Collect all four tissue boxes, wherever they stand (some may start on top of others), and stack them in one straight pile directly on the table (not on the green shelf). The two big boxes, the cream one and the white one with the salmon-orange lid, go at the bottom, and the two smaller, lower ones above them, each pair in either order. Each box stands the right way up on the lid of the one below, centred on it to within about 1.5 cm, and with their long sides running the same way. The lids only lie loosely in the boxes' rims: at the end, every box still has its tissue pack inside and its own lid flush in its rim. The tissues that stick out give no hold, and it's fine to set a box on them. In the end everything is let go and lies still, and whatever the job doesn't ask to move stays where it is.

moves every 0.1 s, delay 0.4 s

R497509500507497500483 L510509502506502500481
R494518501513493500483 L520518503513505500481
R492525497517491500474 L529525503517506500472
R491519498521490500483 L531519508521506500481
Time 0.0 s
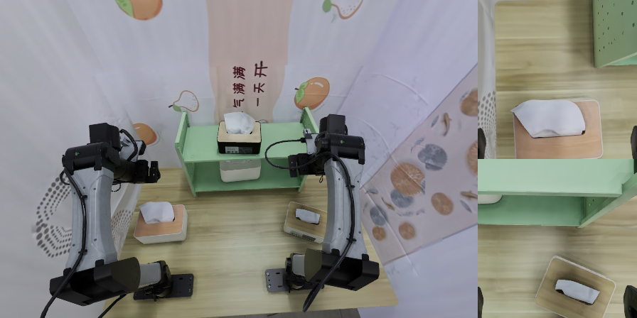C549 R555634353496589546600501506098 L420635348500589545600498504098

R491513502521490500491 L527512515521504500490
R489514507521489501482 L526513519521503499480
R487517510520489501482 L526515520521502499481
R486518510519489501491 L525514519520502498490
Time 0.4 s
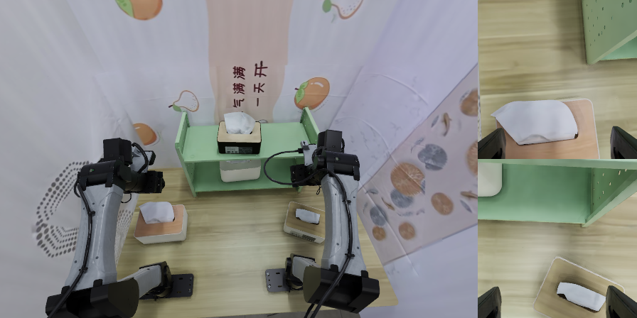C549 R554643350494586551600501510069 L428644345504587550600497497067

R484516514519489502482 L526512521521502498481
R482513520520489502482 L527510524522501497481
R483511522519489502491 L526509523521501497490
R481511527520488503483 L526508525522501496484
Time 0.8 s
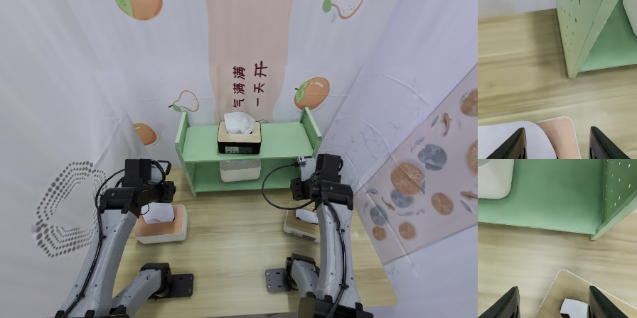C549 R552651348490578562599500516048 L437652347508579560599498490043

R479510531522488503483 L526506527523501496484
R481505528520489503491 L522500524521500496492
R480503531520489504492 L523499526521501495500
R481501536521489505492 L525499530522501495500
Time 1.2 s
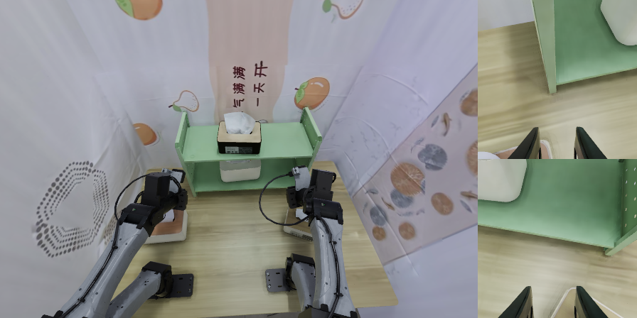C549 R548661350483570570597500523030 L447663349513571570599498484025

R479506538520488506500 L528505530522502495500
R479506537520488507500 L528505530522502494500
R480501538521488508500 L526496531523502493500
R481495537523489508500 L525490533524502492500
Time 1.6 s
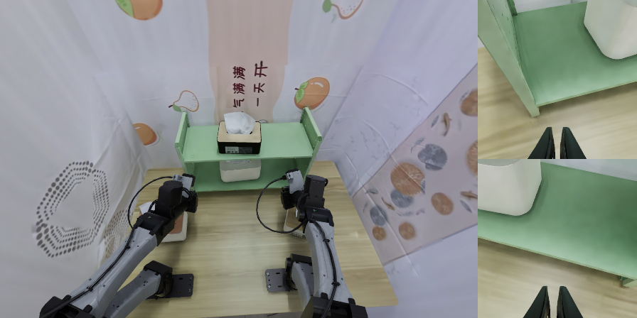C549 R543670357474557578594499533006 L455671354517558579598499479008

R482492535523489507500 L524486531524502492500
R483489530521490507500 L521485528522502492500
R485486525519491506500 L518482523520502493500
R487484519517491505500 L514480520519502494500
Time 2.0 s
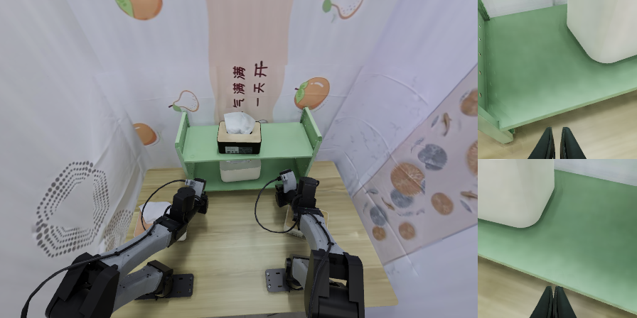C549 R539680367463549579591502541003 L463681361522550584597500475008

R488486513514492505500 L512482516516502495500
R489488510512493504500 L510486513513502497500
R491490508510494504500 L509488510511502498500
R492492506508495504500 L509489509510502498500
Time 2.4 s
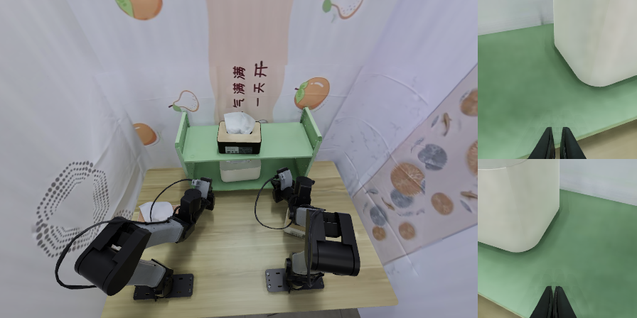C549 R535684375455536582588502548003 L469684368526538589596499473008

R492494506507495504500 L509490509509502498500
R493495506506495504500 L509491510509503498500
R493495505505495503500 L509489509508503498500
R494493503505496502500 L507487508508502498500
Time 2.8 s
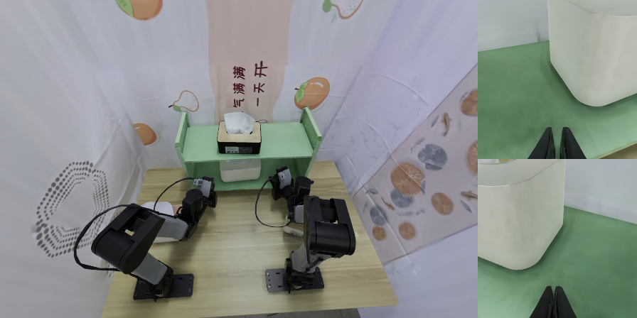C549 R534683378450528582586501551003 L471684371527530591596499472008

R495490503505497501500 L506484506507502498500
R496491503504497501500 L505485506506502499500
R496494502503497501500 L505488505505502499500
R496495502502498501500 L505488505505501500500
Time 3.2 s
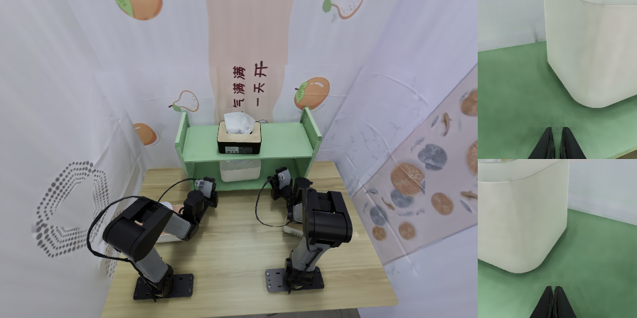C549 R533684379448525582584502553003 L472686373528528592596499471008

R497496502 L505491504504501500500
R498497501 L502495502
R498498501
hold
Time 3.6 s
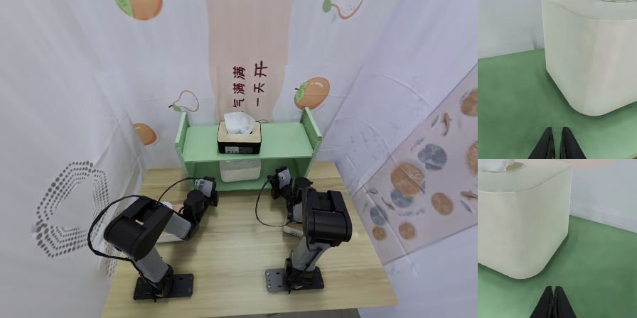C549 R532683380447522582584501555003 L473684373529525593596499470008

L501502499
L501502499
hold
hold
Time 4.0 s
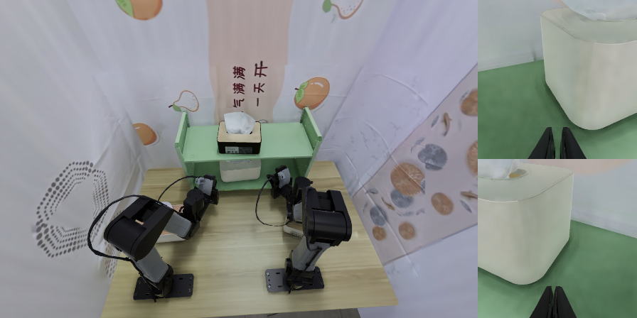C549 R532682380446521581583500555003 L473682374529521593595500470008

hold
hold
hold
hold
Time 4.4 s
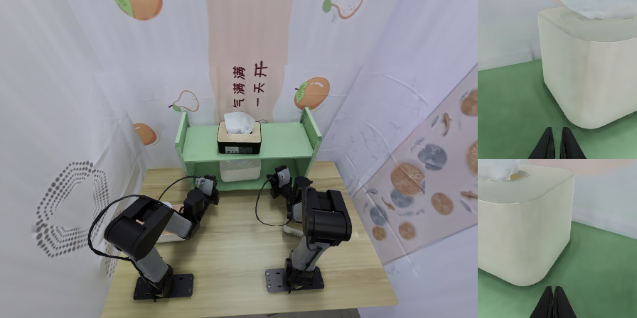C549 R532682380446521581583500556003 L474682374530522593595500470008

hold
R498501510 L499501511
R496500521 L499500522
R494499532500500500500 L499499533
R495499536 L498498537
R496501536 L498501537499500500500
R496504535497502500500 L499504535
R493505526497502500500 L504506528
R489507518497502500500 L509506520
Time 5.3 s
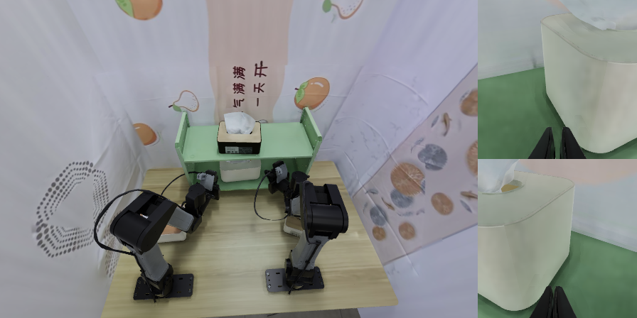C549 R529681387443519580582499558003 L474681381529520593595499470008

R487508506496501501500 L513505509498503501500
R488507501497499501500 L515503502499504501500
R489505497497497501500 L515502497499506500500
R485504494497494501500 L520501495499508500500
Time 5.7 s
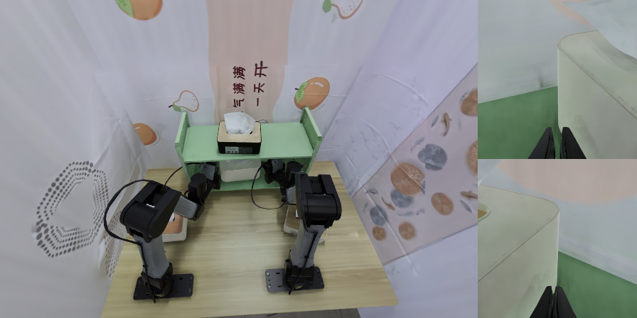C549 R526680398443518580581499559003 L475681393529519594596499471008

R484504494498494501500 L520501495499509500500
R484504493498493501500 L521500495499509500500
R484504487498493501500 L521501489499509500500
R485504481498493501500 L521501483499509500500
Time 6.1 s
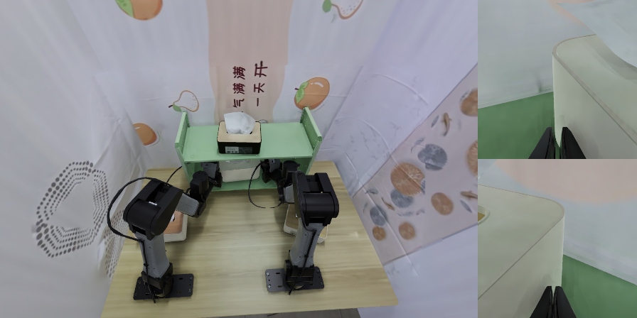C549 R524680399443519580581500558003 L475681395528520594596499471007

R485505473498494501500 L520501475499509500500
R485504465498493501500 L520501467499509499500
R485500461499493501500 L519498462500510499500
R485495460500492501500 L519494462501509498500
R486493460501492501500 L518492463501509497500
R486493462502492501500 L518491464501508497500
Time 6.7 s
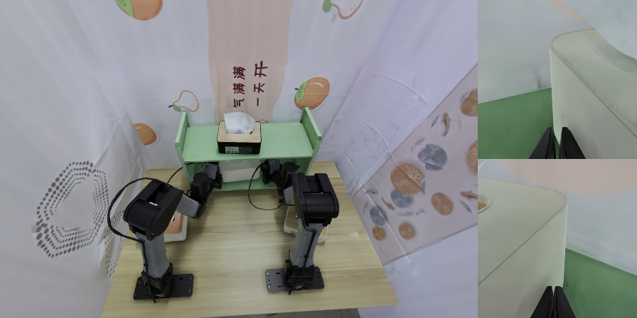C549 R524682398444520580582501557003 L476682393528520594596499472007

R486493465502492501500 L518490468502508496500
R486492469503491501500 L518489472502508496500
R486492476503491502500 L518488480503509496500
R487492483503492501500 L516489486502508496500
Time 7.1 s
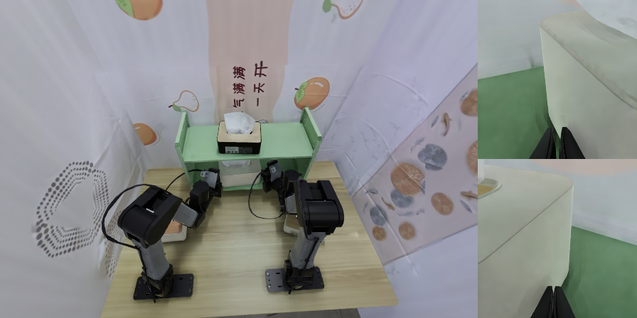C549 R524684387445523580583502556002 L476684383528523593596501471007

R488492488503492501500 L515489491502507496500
R491492490503494501500 L511490493502505497500
R494492492503496500500 L508491494502504497500
R495492492503497500500 L506492494502504497500
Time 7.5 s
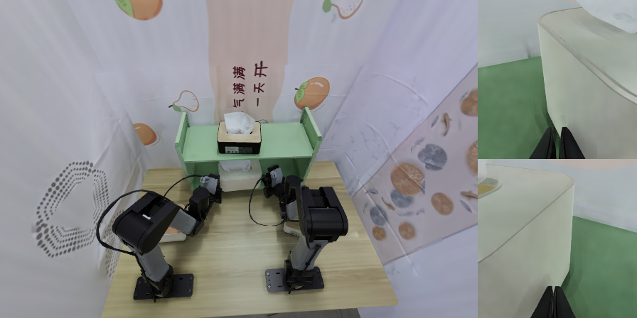C549 R525684382445523580583503556002 L476684377528524593596501471007

R498492493503497500500 L504492494502503497500
R501492494503498500500 L501492495502502498500
R503493495503499500500 L498493495
R504493496503499500500 L496493496501501498500
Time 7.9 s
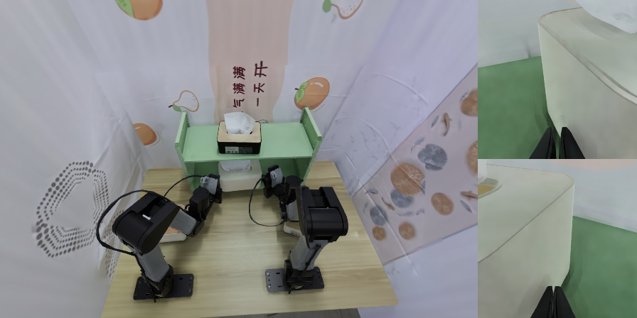C549 R525684381445523580583502556002 L476684377527524593596501472007

R502493495503499500500 L496494496
R502493495503499500500 L498493496
R502493496503499499500 L498495497
R502493496503499499500 L498495497
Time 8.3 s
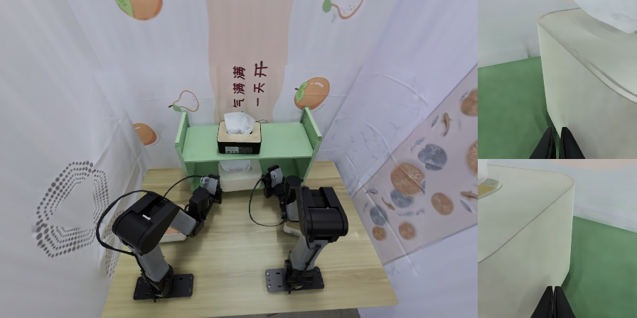C549 R525683381445523580583502556002 L476684376528523593596501471007

R502493496503499499500 L498495497
R502493496503499499500 L498495497
R502494496 L498496497
R502498497 L498499499
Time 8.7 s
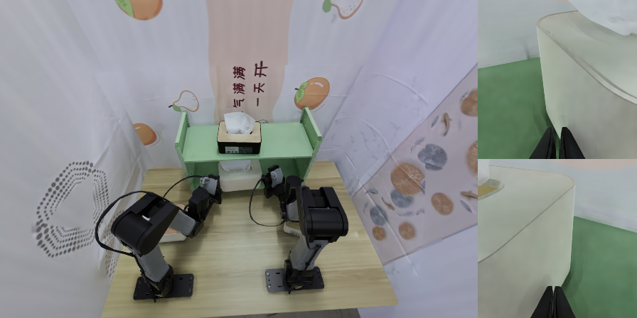C549 R525683381444523580582503557002 L477683376528523593596501471007

L498501500
L498501500
L498501500
hold
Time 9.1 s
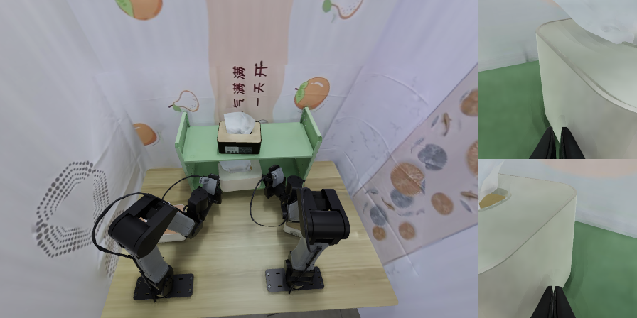C549 R525681380444521580582501558002 L477682375530522593595500470007

hold
hold
hold
R502500507 L497500507
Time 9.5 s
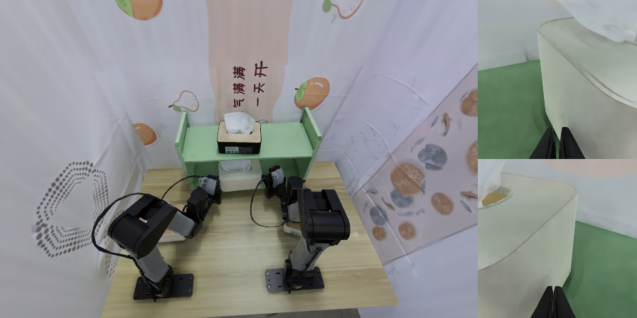C549 R525682380444521580582501558002 L476682375530522593595500470007

R505500514 L495499514
R502500520 L497499520
R498501525 L503499523
R489504515498498501500 L515502515500504500500
R484505505497496502500 L521504507499507501500
R480506497496494502500 L525503500499509500500
R479505495496492502500 L527500498500511500500
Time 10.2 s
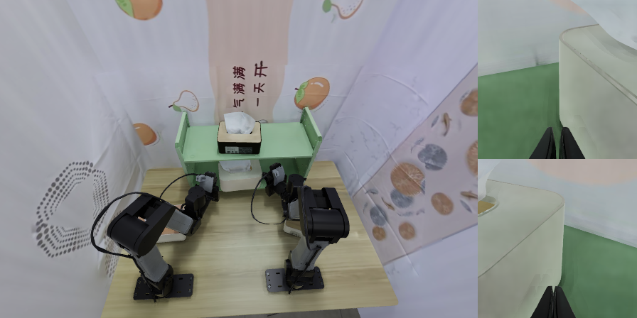C549 R526680383444519581582499557002 L474681378528520594596499472007

R479505494496491503500 L528499496500511499500
R476505491496489503500 L531498495501513499500
R476505492496489503500 L531498495501513499500
R476505492496489503500 L531498495501513499500
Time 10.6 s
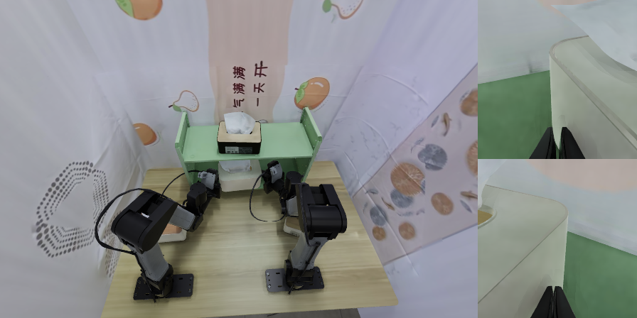C549 R524680385442519579581499559002 L476680381530520593595498469007

R476505488496489503500 L531498491501513499500
R477505484496489503500 L530498487501513499500
R477506481496489503500 L530498484501513499500
R477506478496489503500 L530498481501513499500
R477505477496489503500 L530498480500513499500
R477504480496489503500 L530498482500513499500
R477503480496489503500 L530497482500513498500
R478503480496489503500 L530497481500513498500
R478503479496489503500 L530497481501514498500
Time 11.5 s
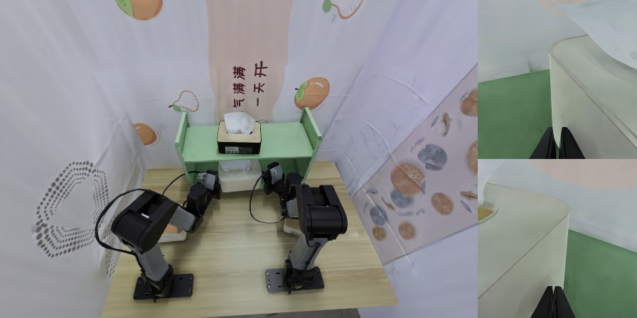C549 R524680384443519580581499559002 L476681380530520593595498470007

R478503482497488503500 L530497483501514499500
R478502485497488503500 L530496486501514499500
R477502487497488503500 L530496487501514499500
R477502487497488503500 L530496488501514499500
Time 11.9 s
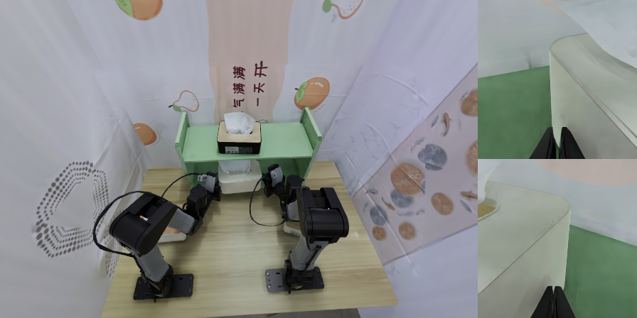C549 R524681381443519580581499558002 L476681377530520593595498470007

R477502487497488503500 L530496488501514499500
R478502487497488503500 L530496488501514499500
R478502487497489503500 L530496488501514499500
R478502487497489503500 L530496488501514499500
R478502484497489503500 L530496484501514499500
R479502480497489503500 L530496481501514499500
R479502478497489503500 L530496479501513499500
R479502478497489503500 L530495479501513498500
R483502484498491503500 L526496484501512499500
R486501489498493503500 L523497488500510499500
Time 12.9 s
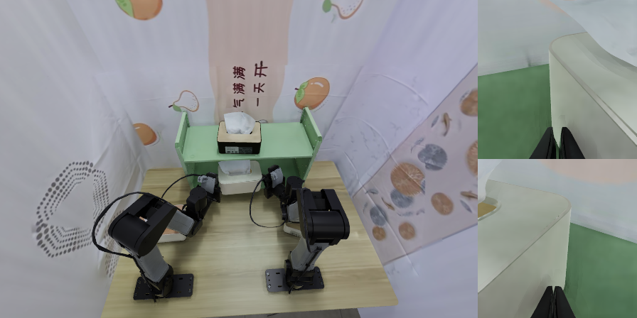C549 R524681380443520580581499558002 L476681376530520593595498470007

R492501495498496502500 L517499492500507500500
R498501499498499501500 L510501495500504501500
R504501501498501501500 L503503496499502501500
R511501503499503500500 L496504497499500502500
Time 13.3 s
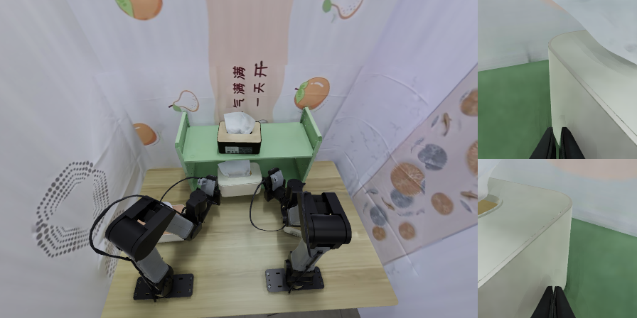C549 R524681377443520579581500559002 L476681373529520593596499471006

R517500501498503500500 L491502493
R521498498 L486499491
R522495494499500494500 L485493489498502503500
R517493490500496487500 L488489488496504506500
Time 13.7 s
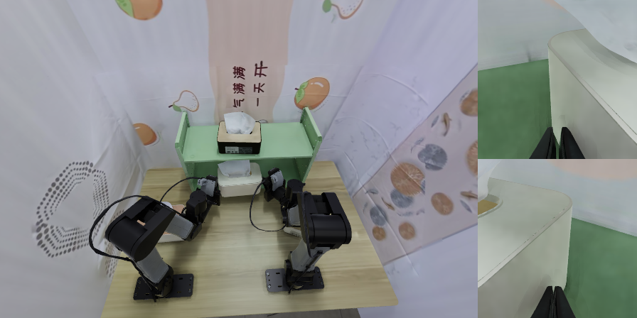C549 R524681377443520579581500559002 L476681373529521593596499471006

R515492486499494482500 L488489486493507510500
R515493484498493480500 L486496484489509514500
R516495483497493479500 L483506481484510518500
R515499480495493479500 L483510480482512520500
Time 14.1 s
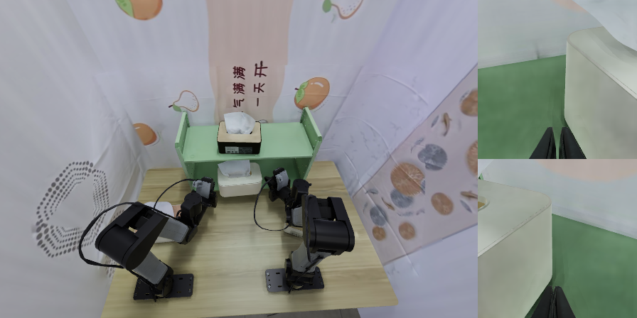C549 R529679375443520580581498558002 L471679370528521594596499471006

R511500478494493479512 L483509478481514521500
R508499477494493478512 L482509476481514522500
R502497477494493478520 L482510473480515522511
R499496479494494477514 L481511470480516522511
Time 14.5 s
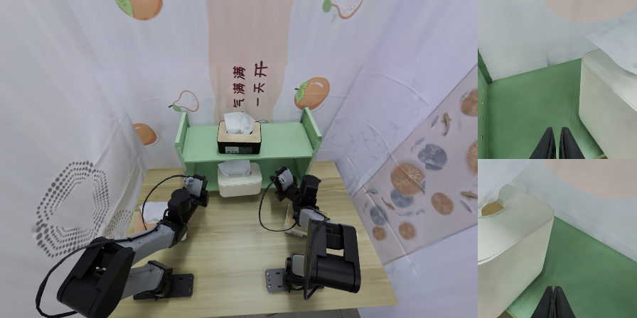C549 R534672371443527578575479562002 L464671366530526592594505467006

R493496481493495476520 L480510469481516522517
R489496484493496475514 L480509467482517522511
R484497487492497474521 L482508466484518522517
R484497490493499474514 L481506465485518522511
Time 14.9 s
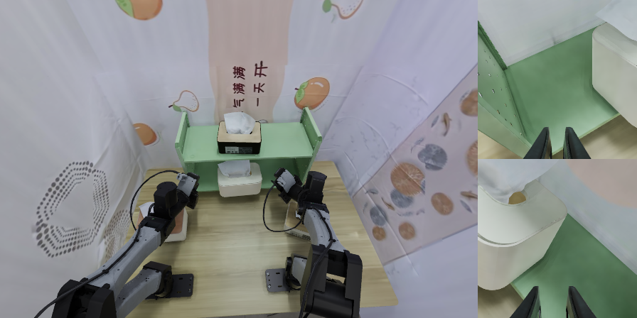C549 R535668365444537574564463567024 L456668361531543585590517459014

R483498493493501473520 L482506465486518522517
R485498496493502473514 L481504465487518522511
R486498499494503473513 L481504465488518521517
R487499502494503472506 L481504465488518521511
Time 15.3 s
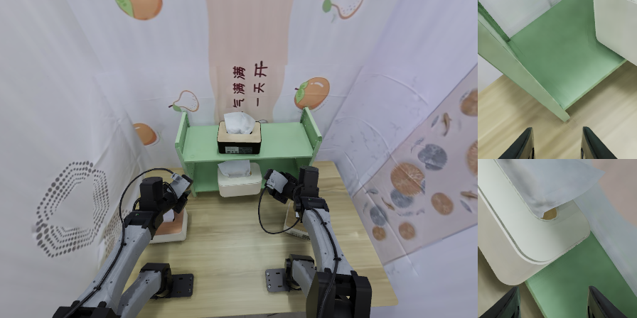C549 R529663361446548569549452572047 L448668355529558576582526449033

R487503503493503472500 L482504465489518521514
R487504504494503472500 L482504465490518521509
R489504505495502472500 L479505465491517522505
R489505505496501472500 L478505465491516523500
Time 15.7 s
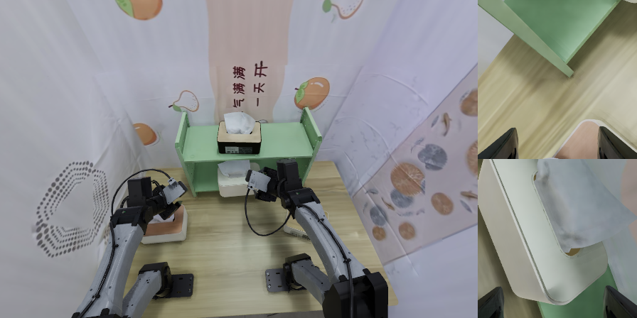C549 R515660359453562563528443577071 L438669346522573564567537436057

R493506505496500473500 L478506466492517523500
R497506504497499474500 L479506468493516522500
R505505503498501479500 L485505476494513517500
R510503502499502485500 L489507478494512515500
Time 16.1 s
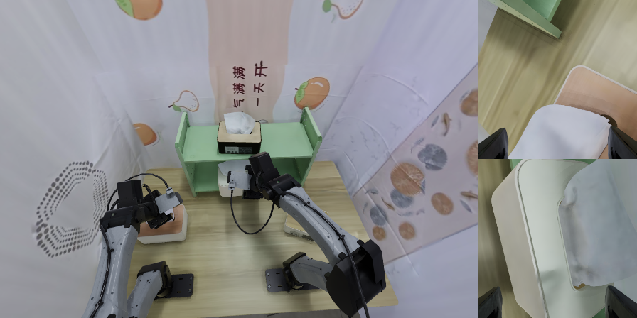C549 R505660359465575557509442581072 L431670337514582556550543425068

R513501502500503490500 L491510480493511513500
R512499503500503493500 L491512480493510512500
R510498503500503494500 L493513481493509510500
R509498503500503495500 L495512484493508508500
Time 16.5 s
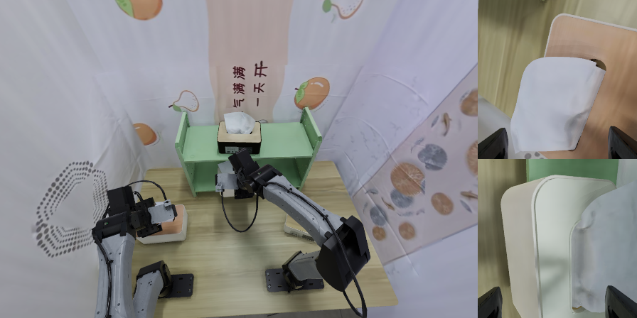C549 R499662359477581553494444583072 L425670330503584554532550420068

R507499503500503496500 L497512486494507508500
R505501502500502497500 L497512487494507507500
R503501501 L497512487495506507500
L497511489495506507500
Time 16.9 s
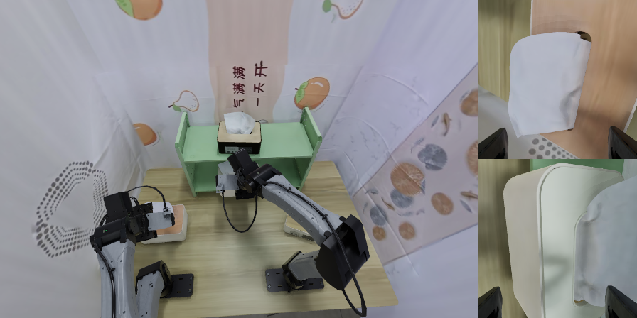C549 R500662359480582553492445583072 L421671326496585553521553417068

L498509491495505505500
L499506494496504503500
L500505495496502501500
L501504495497502501500
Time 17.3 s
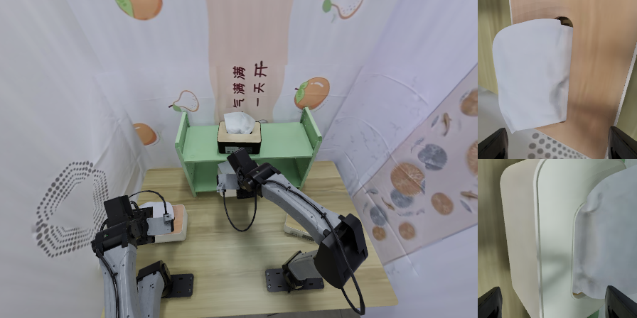C549 R502662359485583554492445583072 L420673323492585552512552416068

L502504496497501500500
L502504496497501500500
L502504496497501499500
L502504496497501499500
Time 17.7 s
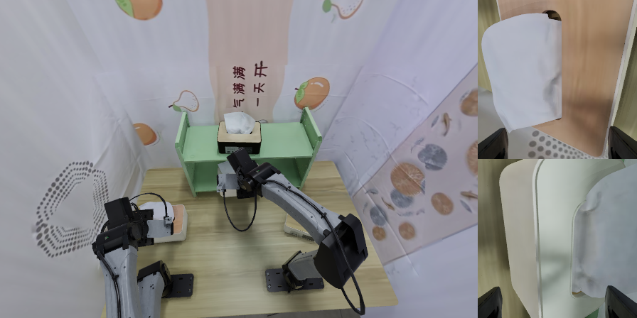C549 R502662359485583554492445583072 L419674322490585551508552415068

L502504497497501499500
L502503498
L501502499
hold
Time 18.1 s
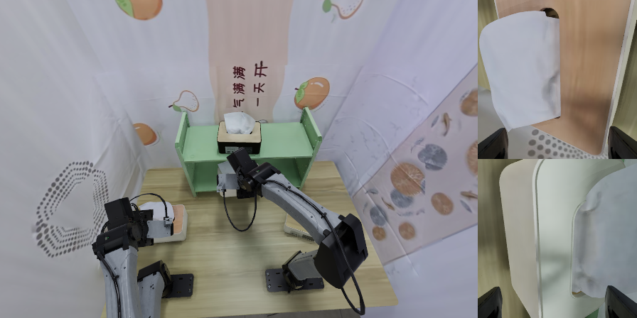C549 R502662359485583554492445583072 L419675322489586550507551414068

hold
hold
R498510505497501498500
R496520509494503496500
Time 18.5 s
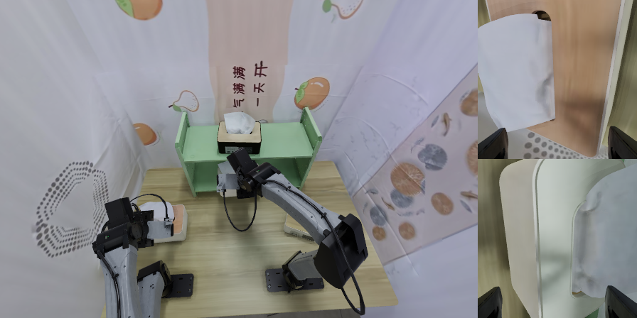C549 R502662359485583554492445583072 L419675321490587548507549413068

R495528512492503495500
R497529510491504495500
R500522508493504497500
R501516508495504498500
R502515507496504498500
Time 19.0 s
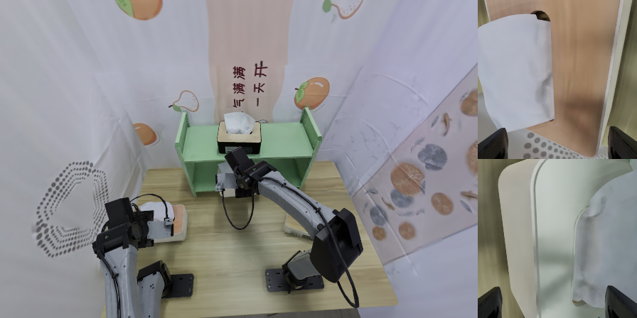C549 R501663361486584552491447584072 L419675321490587548507549413068

R502516507495504498500
R502512504496504498500
R503507503498503499500
R504506499498503499460
